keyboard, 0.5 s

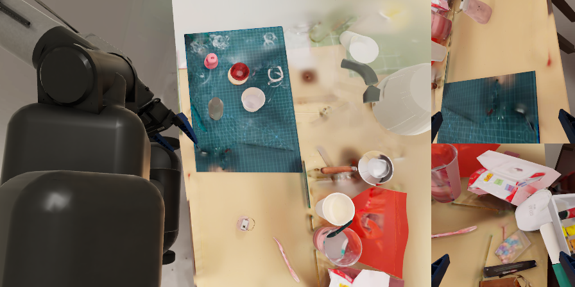R 125 781 -337, 77 60 21, 26 -1 -96, 101. L -94 859 147, 62 52 -59, -69 72 -9, 101. Camera 955, 0 99 17, 100 0 0

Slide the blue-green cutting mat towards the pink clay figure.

esc
